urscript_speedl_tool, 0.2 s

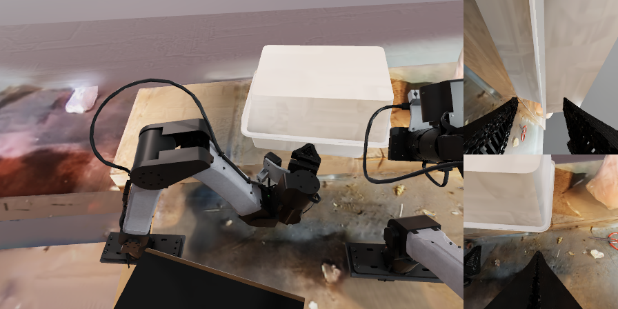R 332 487 415, 9 74 67, 99 0 -13, 1. L 145 566 459, 38 12 92, 11 -99 9, 69. Camera 704, -7 76 65, 100 9 0

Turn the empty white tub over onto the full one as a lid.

speedl(in_tool([-0.012, -0.071, 0.040, -0.07, 0.15, 0.02]), a=5) # right
rq_move(249) # right
speedl(in_tool([0.120, 0.016, -0.020, 0.01, -0.15, -0.03]), a=5) # left
rq_move(146) # left
